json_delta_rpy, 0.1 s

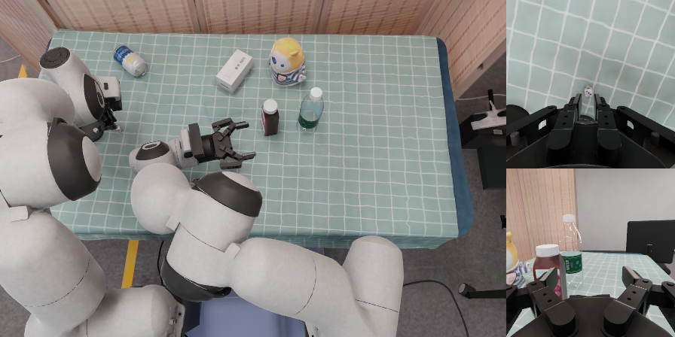R 443 -52 135, 15 -99 1, -99 -15 0, 85. L 562 374 67, 0 0 -100, -99 -14 0, 18. Camera 39 -48 1071, 32 -1 -95, -6 -100 -1

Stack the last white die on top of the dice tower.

{"left": {"position": {"x": 0.5, "y": 8.4, "z": 2.3}, "rotation": {"roll": 0.0, "pitch": -0.1, "yaw": -5.7}}}
